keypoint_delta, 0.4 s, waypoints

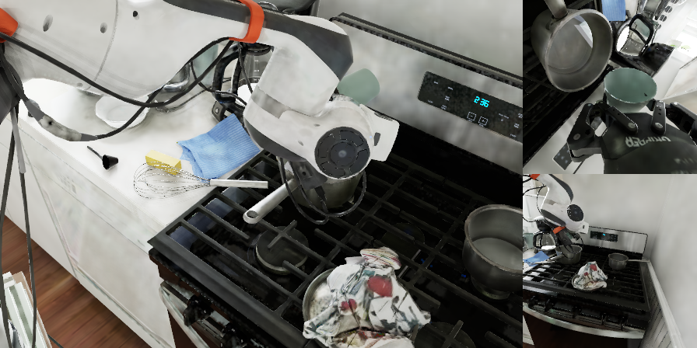R 137 583 802, 11 43 90, -48 -77 42, 80. Camera 839, 0 69 72, 100 0 0

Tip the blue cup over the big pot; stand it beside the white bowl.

R498501501488465518520531483
